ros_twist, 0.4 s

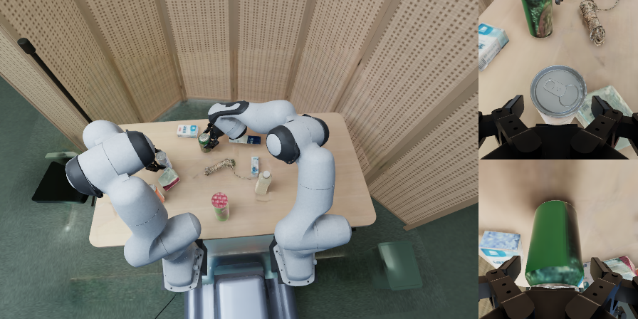R 555 154 86, -4 68 -73, -100 -5 1, 85. L 444 366 89, 19 -64 -74, -96 -28 0, 85. Camera -185 6 1218, 48 -2 -88, -4 -100 0

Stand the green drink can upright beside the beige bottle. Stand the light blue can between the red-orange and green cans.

right_twist: {linear: {x: 0.000, y: 0.001, z: -0.001}, angular: {x: 0.00, y: -0.01, z: 0.00}}
right_gripper: {position: 0.085}
left_twist: {linear: {x: 0.000, y: -0.001, z: 0.000}, angular: {x: 0.00, y: 0.00, z: 0.00}}
left_gripper: {position: 0.085}
